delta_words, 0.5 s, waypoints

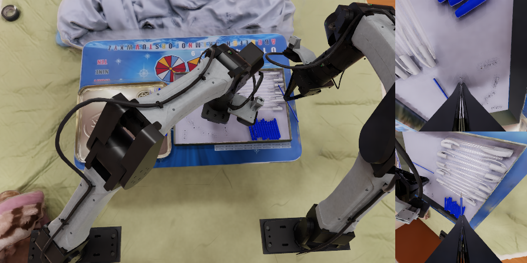R 247 636 294, -42 89 -18, 82 46 33, 1. L 68 703 271, -1 100 0, -27 0 -96, 4. Camera 715, 3 95 30, 100 -3 0

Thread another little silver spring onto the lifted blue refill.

R right 0 tipaway 0 close 1 L right 20 up 75 away 41 tipaway 18 cw 3 tipright 11 close 1
